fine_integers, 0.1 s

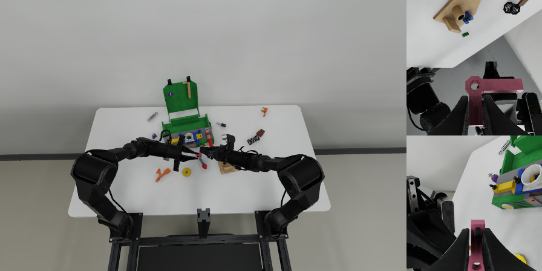R 275 -23 176, 41 86 -32, 36 -47 -80, 11. L 248 16 175, 1 -91 -42, 84 -22 50, 11. Camera -126 -9 991, 50 -1 -87, -2 -100 1
27493,-2259,17624,-19481,-1079,-6792,1094,24845,1603,17511,18072,9811,-6195,1080

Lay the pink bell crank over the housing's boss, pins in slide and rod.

27493,-2254,17618,-19481,-1085,-6795,2594,24826,1605,17619,18000,9845,-6274,0
